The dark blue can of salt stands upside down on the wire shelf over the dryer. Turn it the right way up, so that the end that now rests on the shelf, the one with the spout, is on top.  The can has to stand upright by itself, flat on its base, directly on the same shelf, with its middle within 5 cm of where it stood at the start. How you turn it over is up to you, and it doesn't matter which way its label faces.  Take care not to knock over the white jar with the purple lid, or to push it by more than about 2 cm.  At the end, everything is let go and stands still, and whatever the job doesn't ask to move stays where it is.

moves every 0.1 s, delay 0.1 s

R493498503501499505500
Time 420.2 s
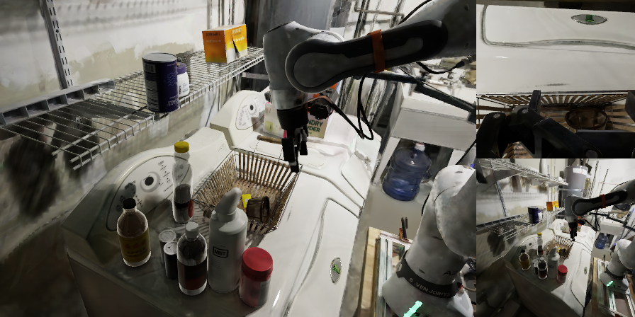C532 R549608416528595490458503409088e634518370

R486496505502498509500
R475492509503497517500
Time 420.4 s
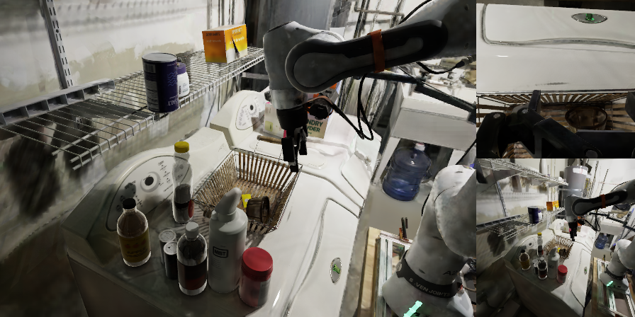C532 R547608417526596491459503409088e634518370

R469489511504496522500
R467486511504495526500
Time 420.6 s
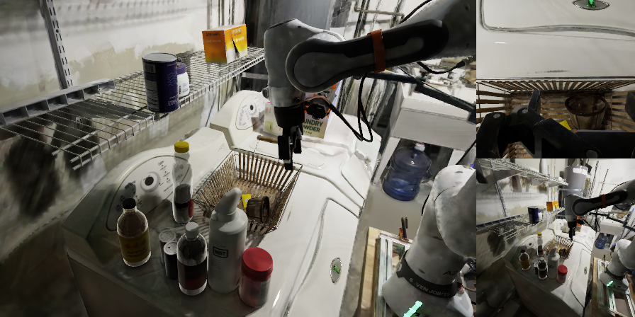C532 R543607419520598493460502409088e635518370

R468485510504495527500
R468484509504494528500
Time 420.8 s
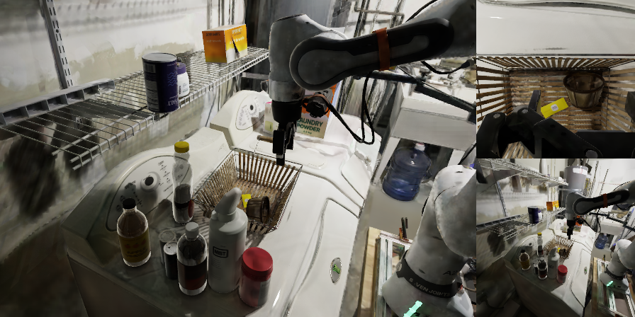C532 R536605422505600497462499408088e638519368

R468484508504494528500
R467484508504494528500
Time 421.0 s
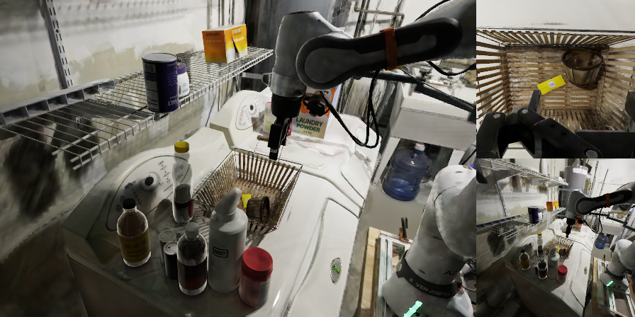C532 R530603424491600500464496407088e641519368

R467483508505494528500
R467482509505494528500
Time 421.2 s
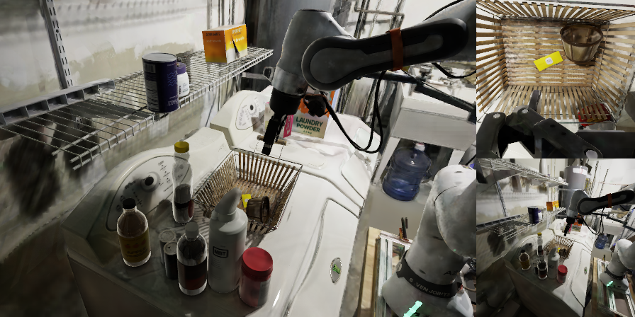C532 R525601425481598501467495406088e643520367

R467482509505494527500
R467481509504494527500
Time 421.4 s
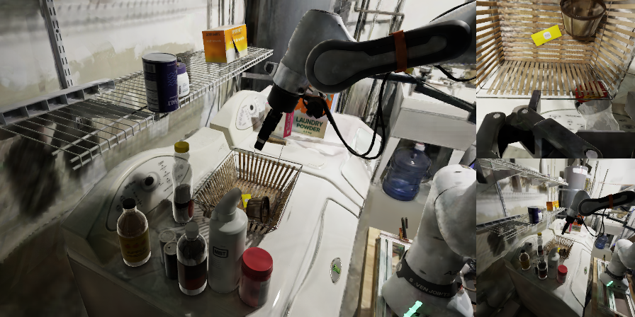C532 R520598428467594504470493405088e645520368

R467480509505494527500
R467478510505494527500
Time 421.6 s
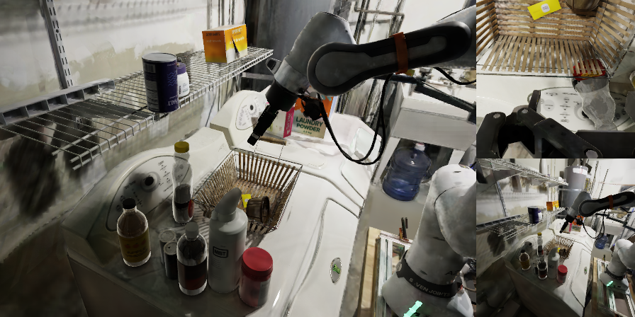C532 R512595430452587505474491404088e646520369

R467478510505494527500
R466477510505494527500
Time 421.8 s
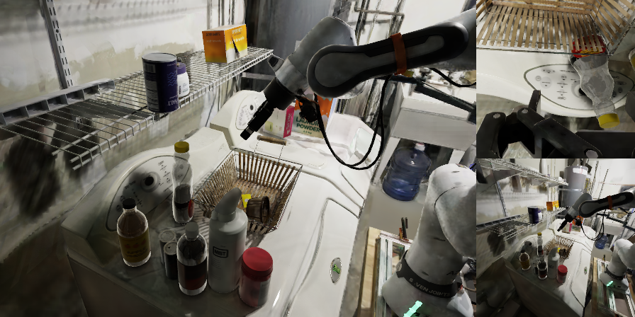C532 R507591432440580506477490403088e647520372

R465477511506494526500
R464477513506494526500
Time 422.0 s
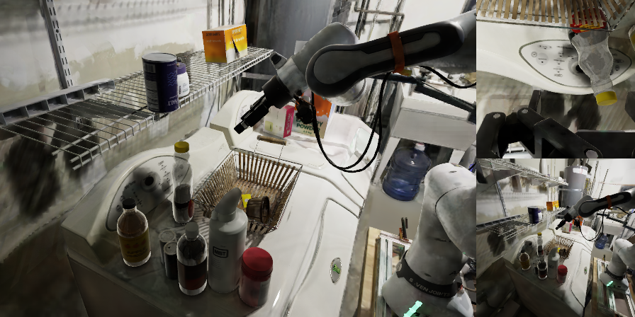C532 R503588433431572506480490402088e647520375

R463477514506494525500
R464476514506494524500
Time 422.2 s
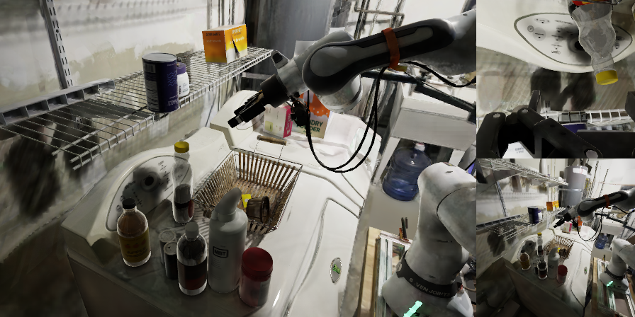C532 R498585435422562506484490402088e647521382

R472480510505496518500
R474475509504495518500
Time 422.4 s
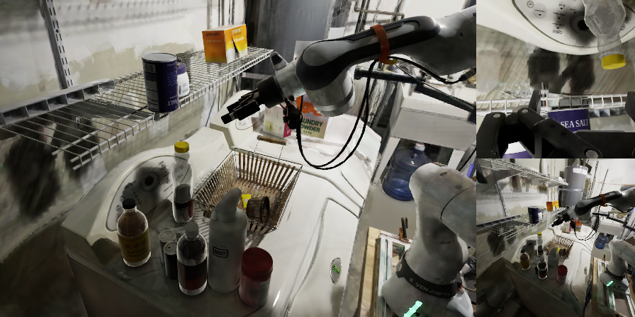C532 R491582437414551507487492401088e645523393

R482479506503496514500
R477475507503495518500
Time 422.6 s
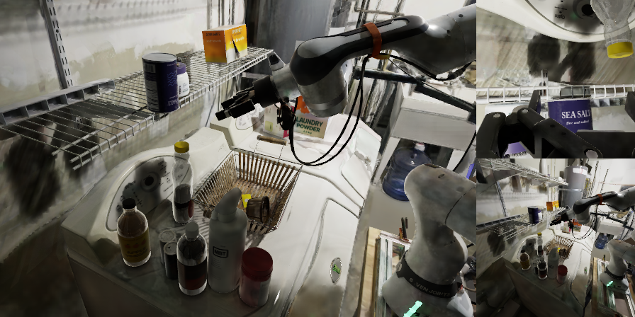C532 R489581438412547507488494401088e645525399

R473472510503494522500
R467468510503493527500
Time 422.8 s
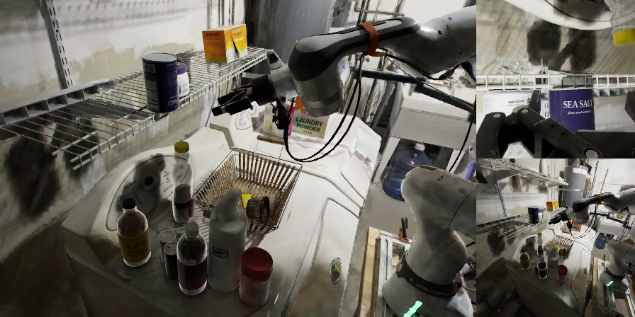C532 R485576440408538508489497401088e644531412

R463468510503491529500
R463470511502490530500
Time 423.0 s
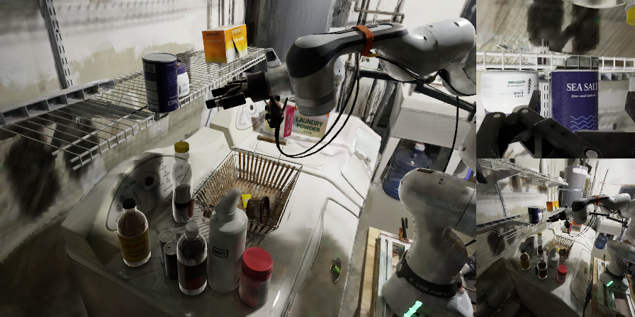C532 R480571442404527507492500400088e642541425

R462470514502491531500
R473478513500494524500
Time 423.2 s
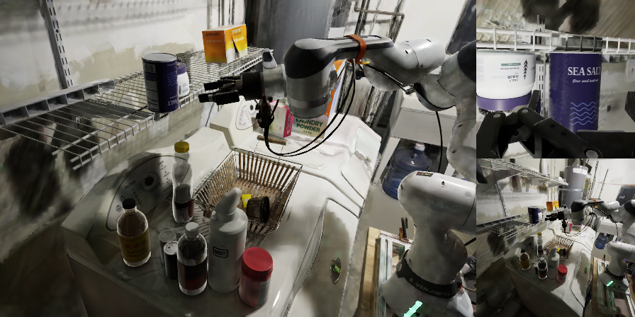C532 R474567443401514503497501400088e639554438

R483487511499496516500
R492493508499498509500
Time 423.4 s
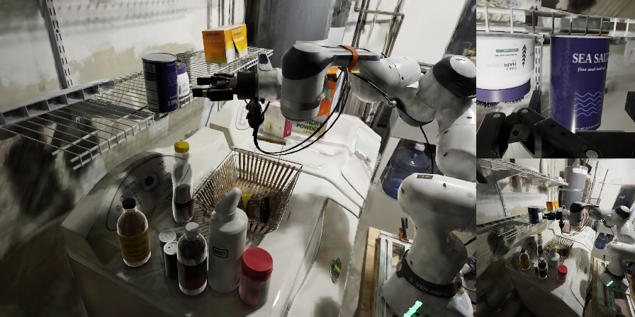C532 R472566443400507500500500400088e637563444

R497493506501499506500
R498492505502500504500
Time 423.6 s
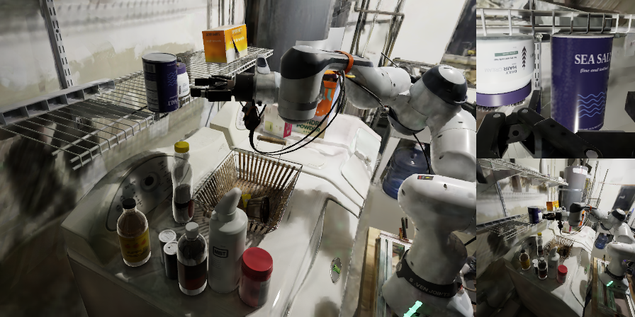C532 R471566445400503499501498400088e636569447

R498492503502500503500
R497494502
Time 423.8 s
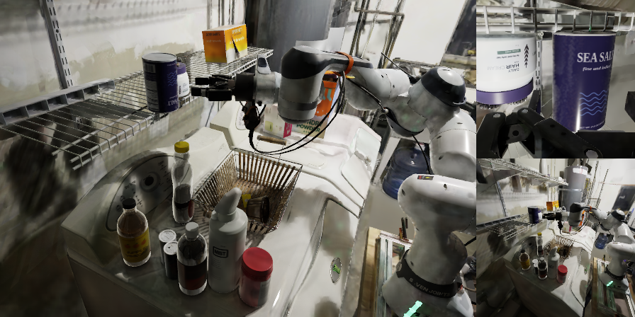C532 R471565445400502499501499400088e636570447

R498496501
R498497500
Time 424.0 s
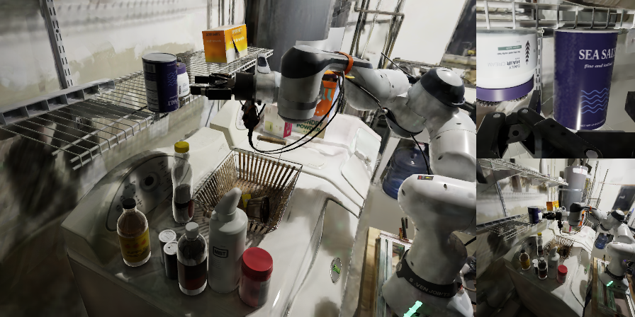C532 R470564445400501499501500400088e635571448

R500499500
hold
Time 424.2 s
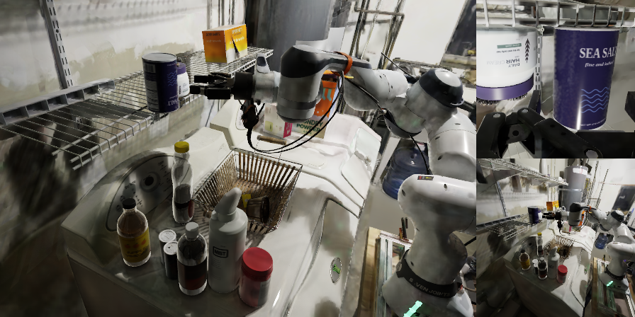C532 R470564445400500499501500400088e635572448

hold
hold
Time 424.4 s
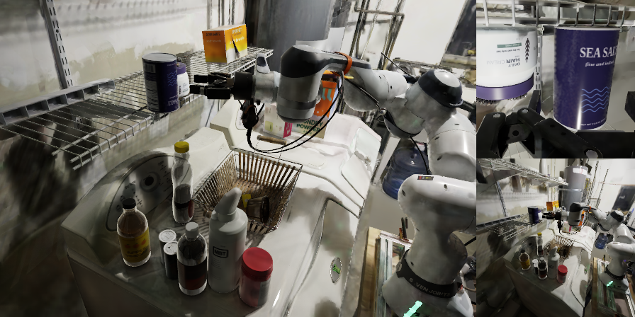C532 R470564445400500499501500400088e635572448

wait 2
R494499499500502500500
R488498497500504500500
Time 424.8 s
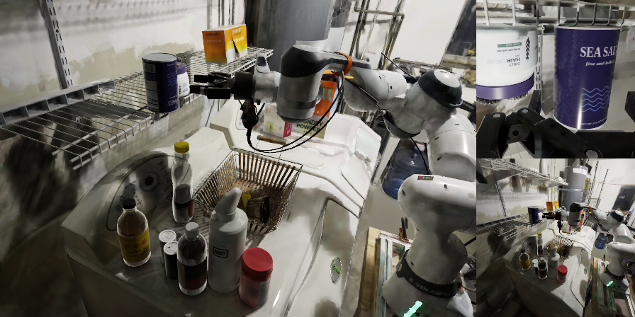C532 R470564445400500499501500400088e635572448

R481495493500506499500
R475494491500508499500
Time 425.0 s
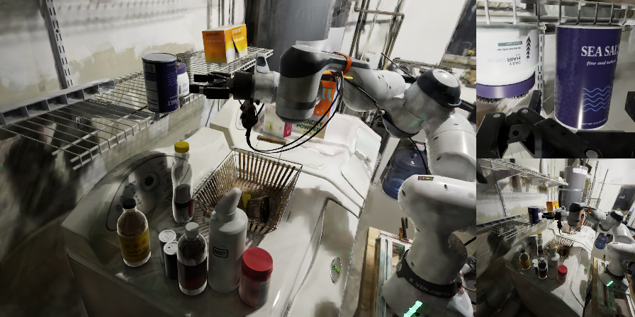C532 R469563445400499502498500400088e632572448

R473494492500508499500
R473495494500508498500
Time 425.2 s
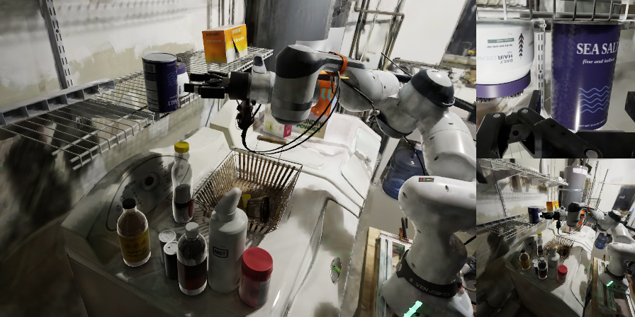C532 R465562442400498505495500400088e627571448

R472499500500506498500e472439468
R472501506501506496500e474445469
